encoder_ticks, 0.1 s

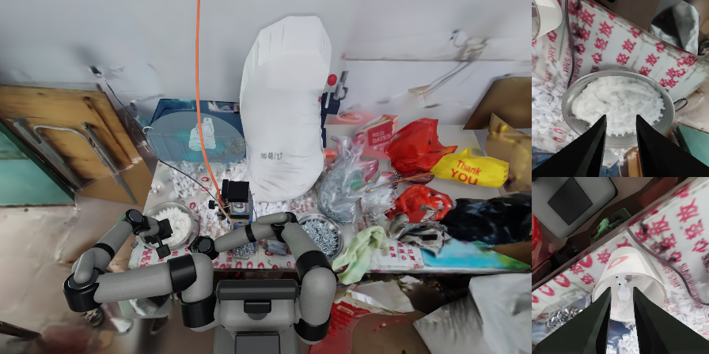R joints -60 -16 -96 -88 -21 49 -71, 270 212 93, 8 -7 -99, 58 82 -1, 23. L joints -32 104 -43 -120 -46 -43 -36, 318 380 173, 11 0 -99, -41 91 -4, 30. Camera -156 1 1302, 56 -3 -83, -2 -100 3
1362,1862,950,1048,1814,2601,1235,23,1681,3230,1562,681,1526,1558,1635,30

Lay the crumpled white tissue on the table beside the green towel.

1308,1892,956,972,1814,2625,1222,23,1681,3211,1564,679,1550,1578,1602,32
